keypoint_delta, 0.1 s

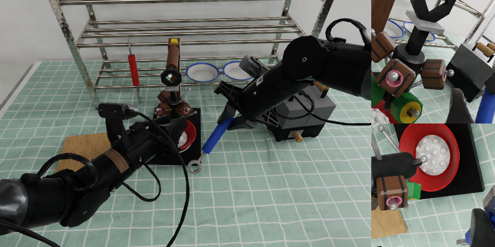R 88 365 354, -42 87 26, 83 49 -28, 20. L -27 335 323, 62 12 78, 75 -40 -53, 38. Camera 528, 0 72 69, 100 1 0

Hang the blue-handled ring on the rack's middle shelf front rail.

R489490496517507499487486519 L508510498516507476527488486
